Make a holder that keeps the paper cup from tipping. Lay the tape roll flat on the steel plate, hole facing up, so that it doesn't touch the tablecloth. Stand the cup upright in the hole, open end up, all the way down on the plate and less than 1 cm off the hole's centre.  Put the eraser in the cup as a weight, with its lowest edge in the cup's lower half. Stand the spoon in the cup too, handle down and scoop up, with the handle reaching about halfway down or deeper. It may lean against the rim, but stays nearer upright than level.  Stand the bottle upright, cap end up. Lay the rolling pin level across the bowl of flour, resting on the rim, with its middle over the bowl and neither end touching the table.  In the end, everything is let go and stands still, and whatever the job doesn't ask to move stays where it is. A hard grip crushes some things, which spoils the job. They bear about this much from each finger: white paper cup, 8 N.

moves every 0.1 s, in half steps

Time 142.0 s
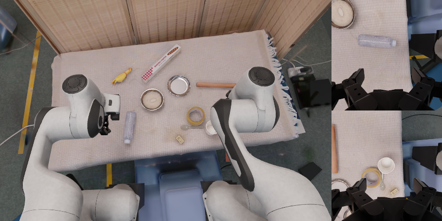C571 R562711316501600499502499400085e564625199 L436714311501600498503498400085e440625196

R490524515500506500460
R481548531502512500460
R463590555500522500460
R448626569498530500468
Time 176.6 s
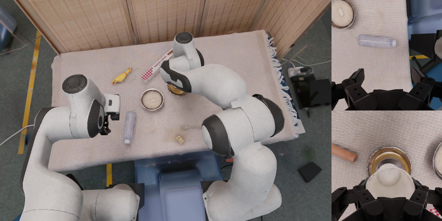C571 R515758385501600498407500464068e548639286 L436714311501600498503498400085e440625196

R497500495
R499500496
R499500496
R501500496
hold
R498520500
R498538502
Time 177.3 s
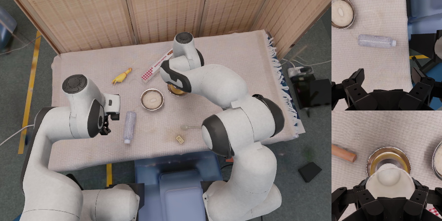C571 R515758384501600498407500464068e548639286 L436714311501600498503498400085e440625196

R497558506
R494576509
R494578513
R494572515
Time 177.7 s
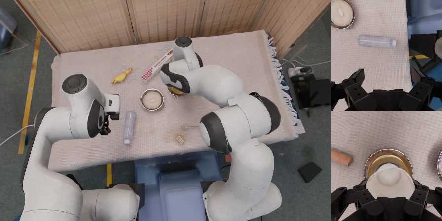C571 R515766383501600496407499464068e547642289 L436714311501600498503498400085e440625196

R494558515506500501500
R495544517506500501500
R495530517506500501500
R495520517506500501500
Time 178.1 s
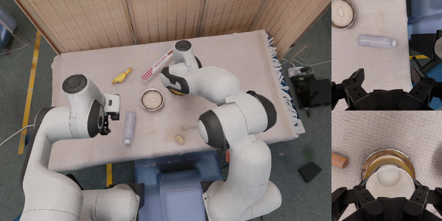C571 R515771383500600496407499464068e547644291 L436714311501600498503498400085e440625196

R495514517506500501517
R495514515506500501517
R495514515506500501514
R495514515506500501505
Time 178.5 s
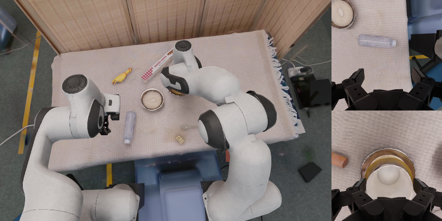C571 R515771384500600497407499464085e547644291 L436714311501600498503498400085e440625196

R496514514
R498514514
R498514514
R498514514
R498514514
R498514514
R498514510
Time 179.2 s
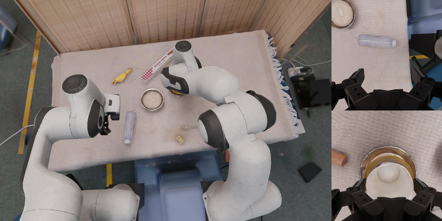C571 R514772385500600498407499464085e547644292 L436714311501600498503498400085e440625195

R499480508 L467494491
R499444504 L434488479502500500500
R500398502 L388478466
R501360494498498498500 L355470455506500501500
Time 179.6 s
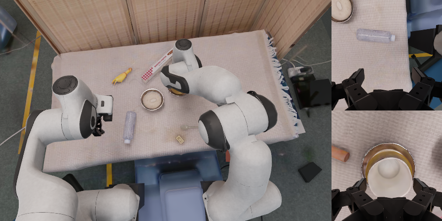C571 R514767386499600500407499464085e547643290 L427713309501600498504498400085e440626194

R496366437481492491461 L342464446506502499500
R490388383466486484461 L341462444508502499500
R480430333453482478464 L364466450
R474462307448478473474 L385470459
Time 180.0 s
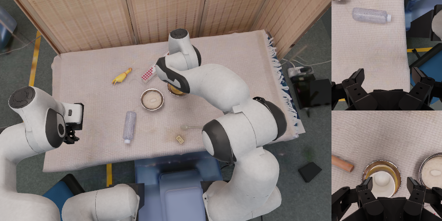C571 R512751372506598484409499458058e547636282 L404709302502600502505502400085e442629189

R478484294446476469483 L429478474
R485492293447474465492 L461486488
R494494297449474462500 L483490495
R498490299452474460500 L490492498
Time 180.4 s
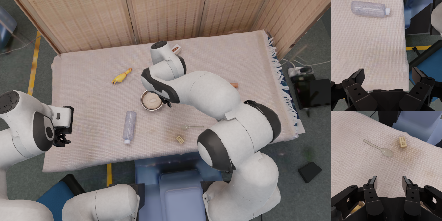C571 R507751345520590460415496448046e544634278 L398707300502600503505503400085e442629188

R502510310456476459500 L490494498
R502530320460478457500 L490494498
R512574374473484465500 L490494498
R518612424486490473500 L490494498
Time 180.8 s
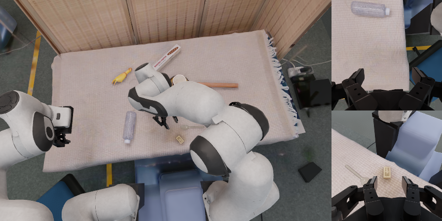C571 R504757316540573445422495437046e537636278 L398707300502600503504502400085e442629188

R531612460495496481500 L490494498
R536600477500500486500 L492494499
R532560491504502490500 L494496499
R524526500506502491500 L496498499
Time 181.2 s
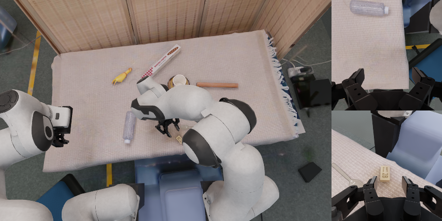C571 R506772311543569442423495437046e534642283 L397706300501600502503502400085e442629188

R517502507508500491500
R513492508509500491500
R513492508509500493500
R513492508507500493500
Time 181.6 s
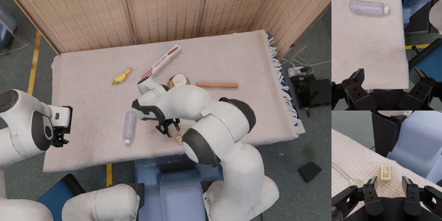C571 R507773311543569442423495437046e533642284 L397706299501600502503501400085e442629188

R513490506508500491500
R513490506508500491500
R513490506508500491500
R513490506508500491500
R513490506508500491500
R512490504505500493500
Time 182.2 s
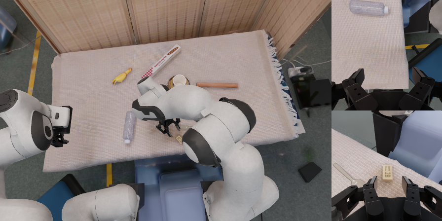C571 R507773312544570443422498437046e533642283 L397706299501600501503501400085e442629188

R508492501
R507492497
R507494495
R505496495
R505496495
R505496495
R505496495
R505496493
R505496493
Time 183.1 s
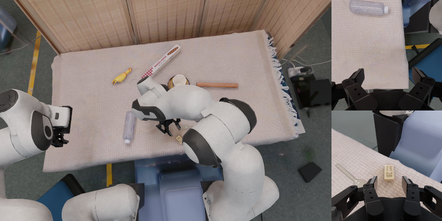C571 R508772312545570444422500437046e534642283 L397706299501600501503501400085e442629188

R505496495
R503494496
R503494496
R503494496
R503496496
R503496496
R503496496
R510514487
R518532479
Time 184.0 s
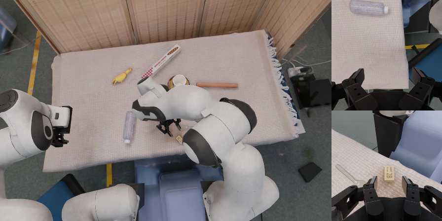C571 R508772312545570444422500437046e534642283 L397706299501600501503501400085e442629188

R523546471
R525558472
R520554479
R514546486
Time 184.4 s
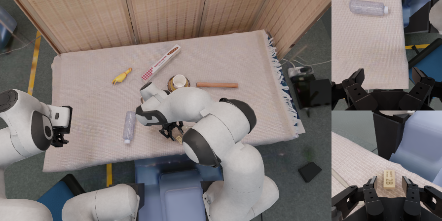C571 R512778307546568444423500437046e534642283 L397706299501600501503501400085e442629188

R507534495
R502528498
R502524502
R502522502
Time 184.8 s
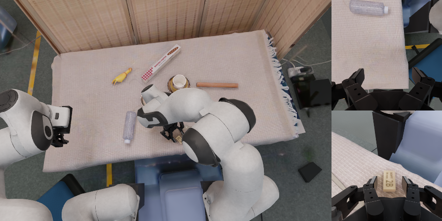C571 R513780305546569444423500437046e533642284 L397706299501600501503501400085e442629188

R502522502502502502460
R499520504502502502460
R499518504502502502460
R497516506502502502467
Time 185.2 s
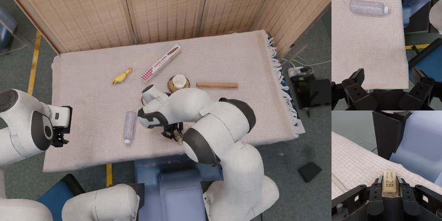C571 R513780305546569444423500437023e533642284 L397706299501600501503501400085e442629188

R497516506502502502476
R497516504502502502478
R497516504502502502478
R497516504502502502478
R497516504
R497516504
R497516504
R497516504
R497488520505502505490
R499458534509504508490
R499436585520510515490
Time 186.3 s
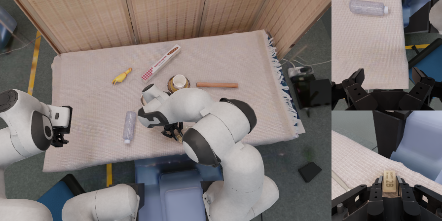C571 R513779308545571445422501438023e535641283 L397706299501600501503501400085e442629188

R502414628529514523490
R502406662536518530490
R505406681539520535490
R505412685541520535490
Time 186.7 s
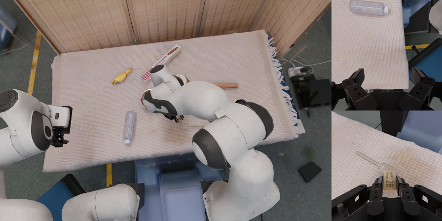C571 R514768332530586459416503446023e541636280 L397706299501600501503501400085e442629188

R501420682541518533490
R498424680542518531490
R492428677542516531490
R492436667540516529490
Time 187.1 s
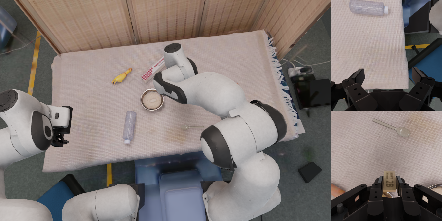C571 R515758361513597480410503457023e546634279 L397706299501600502503501400085e442629188

R493444659539514524490
R493470631531510519490
R491496606524508516490
R488512565512504512490
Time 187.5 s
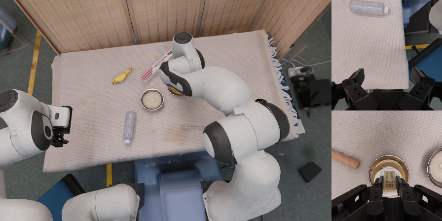C571 R516753380503600498407502464023e548635281 L397706299501600502503501400085e442629188

R488514537505500509490
R489508518
R488500512
R490494511
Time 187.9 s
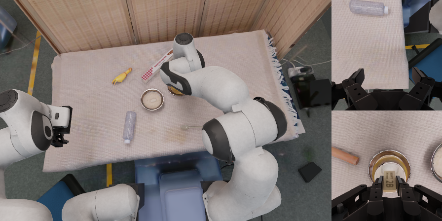C571 R516755382502600499406502465023e548636283 L397706299501600502503501400085e442629188

R490492511
R490494511
R491494509
R491496509
R491496509
R491496509
R491496509
R491496509
R493496507
R495498503
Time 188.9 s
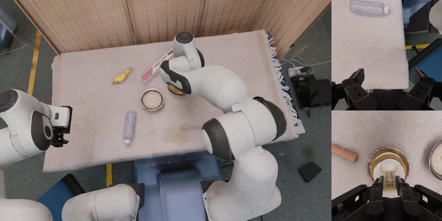C571 R515754384500600500407500464023e548636283 L397706299501600502503501400085e442629188

hold
hold
R501498496
R501498496
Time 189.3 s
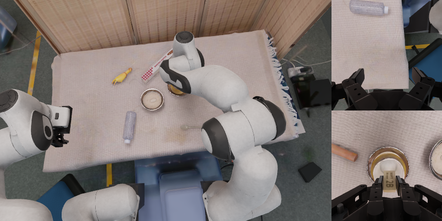C571 R515755384500600500407500464023e548637284 L397706299501600502503501400085e442629188

R501498496
hold
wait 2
R498520502
R497540504
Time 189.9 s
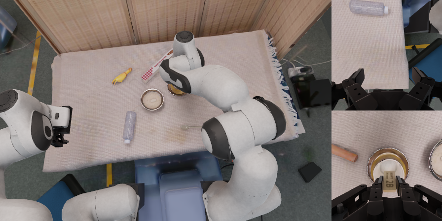C571 R515755383500600498407500463023e548637284 L397706299501600502503501400085e442629188

R499554506
R496562510
R496554512
R496542514
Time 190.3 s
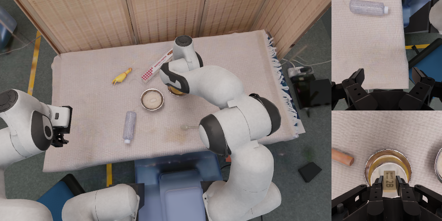C571 R515763383501600496407499463023e547640287 L397706299501600502503501400085e442629188

R496524512
R496510512
R496502512504500501514
R496498510504500501507
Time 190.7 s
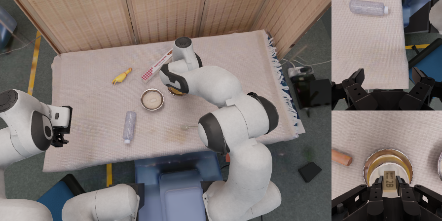C571 R515765384501600497407499463026e546642289 L397706299501600502503501400085e442629188

R496500510504500501507
R499500506
R499502504
R499502504
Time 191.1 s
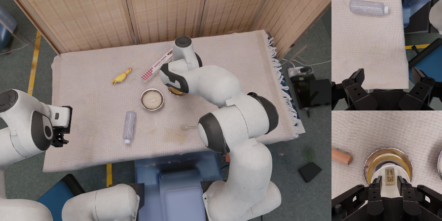C571 R515765384501600497407499463029e546641289 L397706299501600501503501400085e442629188

R499502504
R499502504
R499502504
R499502504
R499470504
R499436504
R503432456489476492505
R508434400472450483505
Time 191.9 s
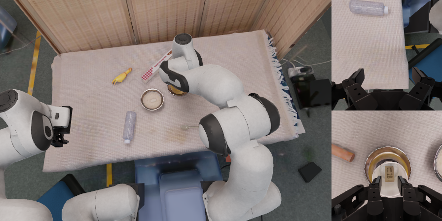C571 R514761385501600497408499461031e547640288 L397706299501600501503501400085e442629188

R513452356462430474500
R516470335459418465500
R520484325460414457500
R523490321465412454500
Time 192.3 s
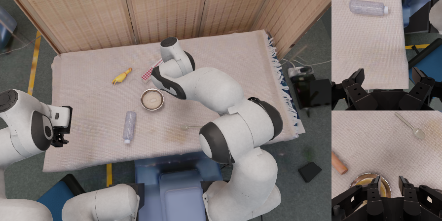C571 R514756362522595478433499426034e545636281 L397706299501600501503501400085e442629188

R526488322470410449500
R530484325476410446500
R534488327483410443500
R537492330489410442500
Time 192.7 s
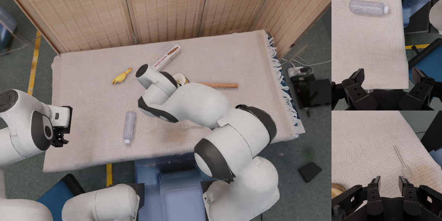C571 R515757337555582484473499404034e540632274 L397706299501600501503501400085e442629188

R540534365495428453500
R544574400500446464500
R553586446503470478500
R558588481506486489500
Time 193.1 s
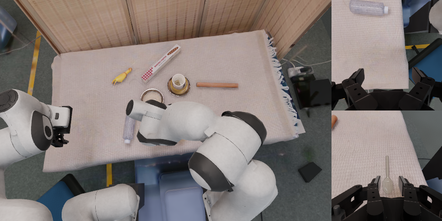C571 R518767321571571499501497400034e535632270 L397706299501600501503501400085e442629188

R546560501507496495500
R531532509509498497500
R518510511508500499500
R511498508508500499500
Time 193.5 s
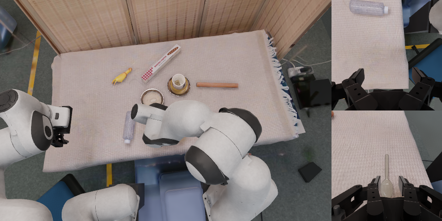C571 R522773321572570499502496400034e534634273 L397706299501600501503501400085e442629188

R509496508508500499500
R509496508508500499500
R509496508508500499500
R509496508508500499500
R509496508508500499500
R509496506508500499500
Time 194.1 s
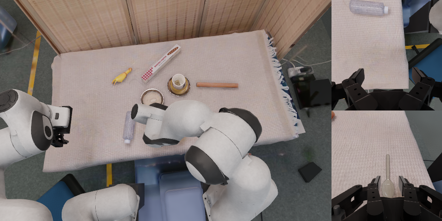C571 R522773322572570500502498400034e534634273 L397706299501600501503501400085e442629188

R510496502506500499500
R507496497
R507496495
R505496495
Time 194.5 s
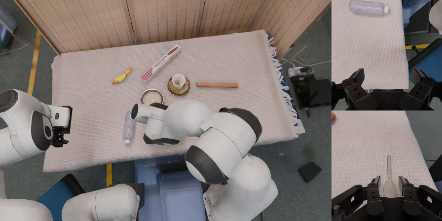C571 R523773322572570500502499400034e534634273 L397706299501600501503501400085e442629188

R505496495
R505496495
R505496495
R505496495
R505496495
R503496496
hold
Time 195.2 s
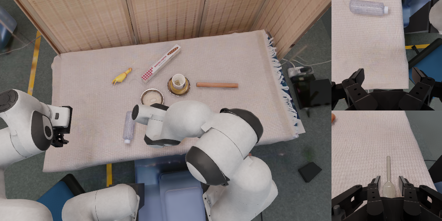C571 R523773322572570501502500400034e534634272 L397706299501600501503501400085e442629188

hold
hold
hold
hold
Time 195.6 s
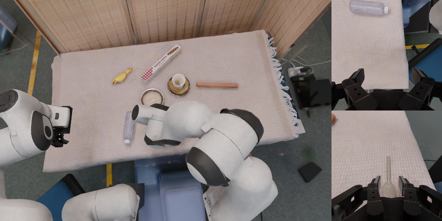C571 R523772322572570501502500400034e534634272 L397706299501600501503501400085e442629188

hold
hold
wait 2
R512518504
R523536508
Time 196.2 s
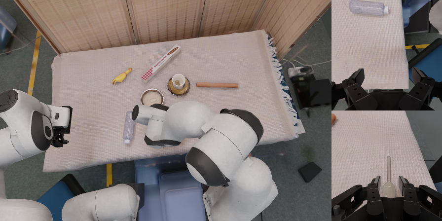C571 R524773322572570502502500400034e534634272 L397706299501600501503501400085e442629188

R531550507
R536558506
R528554502
R520544501
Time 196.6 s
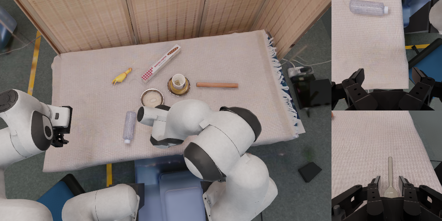C571 R529779323572569502503501400034e533636275 L397706299501600501503501400085e442629188

R512532502
R508524503
R506518503
R506518503
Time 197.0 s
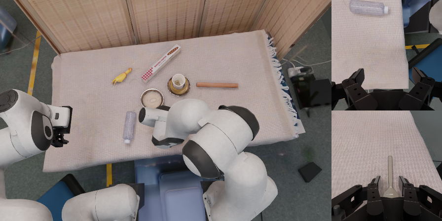C571 R530781323572569502503501400034e533637276 L397706299501600501503501400085e442629188

R506516503498500500466
R504514503498500500466
R504514503498502502469
R502514502498502502478
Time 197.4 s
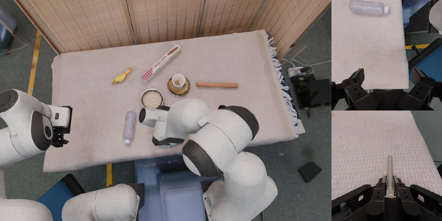C571 R530781323572569503503501400010e533637276 L397706299501600501503501400085e442629188

R502512502498502502488
R502512502498502502493
R502512502498502502493
R502512502498502502493
R502512502
R502512502
R502512500
R500512500
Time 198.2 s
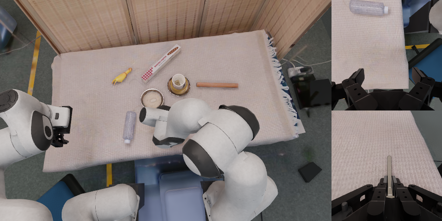C571 R530781323572569502503501400007e533637276 L397706299501600501503501400085e442629188

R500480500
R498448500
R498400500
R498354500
